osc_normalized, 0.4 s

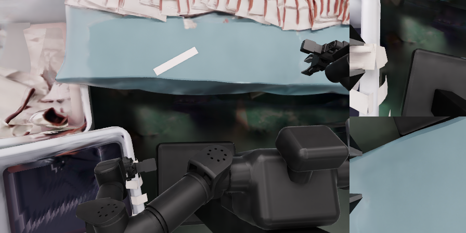R 444 -349 101, 0 0 -100, 94 -34 0, 54. L 5 457 4, 4 -18 -98, -98 -19 0, 32. Camera 73 447 1149, 13 -16 -98, -2 -99 16

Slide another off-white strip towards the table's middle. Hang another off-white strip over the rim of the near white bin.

[0.000, 0.000, 0.000, 0.000, 0.000, 0.000, -0.02, -0.012, 0.088, -0.193, -0.269, -0.058, -0.002, 1.00]
